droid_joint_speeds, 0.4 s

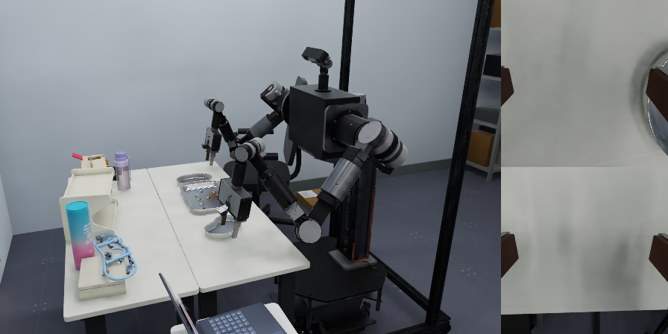R joints 132 -63 -88 -115 37 144 15, 390 -479 55, 19 -1 -98, -2 -100 1, 74. L joints -131 -82 121 -109 -38 125 -63, 540 347 93, 13 -15 -98, 21 -96 18, 74. Camera 945 1677 829, -32 -88 -34, -94 34 0

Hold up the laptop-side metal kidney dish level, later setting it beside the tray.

[0.00, 0.00, 0.00, 0.00, 0.00, 0.00, 0.00, 0.00, -0.09, 0.15, 0.41, 0.06, -0.58, -0.48, -0.93, 0.00]
